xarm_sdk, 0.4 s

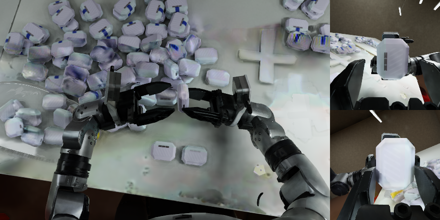R 271 -43 152, 17 92 35, 92 -2 -40, 43. L 278 -4 161, 9 -97 23, -91 1 41, 63. Camera 83 15 732, 28 -2 -96, -8 -100 0
right.set_servo_cartesian([271.1, -42.8, 151.5, -48.5, -57.8, -47.4])
right.set_gripper_position(444)
left.set_servo_cartesian([277.6, -4.5, 161.2, 60.2, -61.9, 32.3])
left.set_gripper_position(659)

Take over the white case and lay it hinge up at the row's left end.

right.set_servo_cartesian([269.3, -41.8, 150.5, -48.8, -57.7, -46.7])
right.set_gripper_position(0)
left.set_servo_cartesian([276.9, -7.6, 162.5, 60.2, -61.9, 32.2])
left.set_gripper_position(671)
